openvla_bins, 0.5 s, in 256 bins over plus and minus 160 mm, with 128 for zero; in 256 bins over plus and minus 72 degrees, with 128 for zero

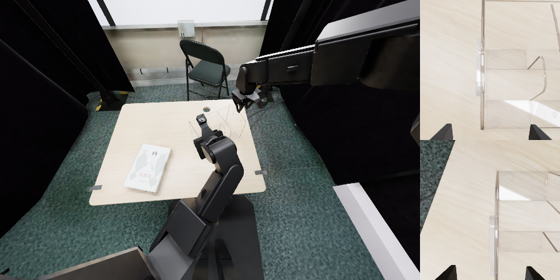R 152 -145 578, 5 57 82, -87 42 -24, 44. L -24 -1 498, -33 -19 92, 88 -43 22, 48. Base. Camera 621, 1 -48 -88

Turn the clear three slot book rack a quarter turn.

126 129 129 128 128 128 113 126 133 131 126 127 128 122 128 128 128
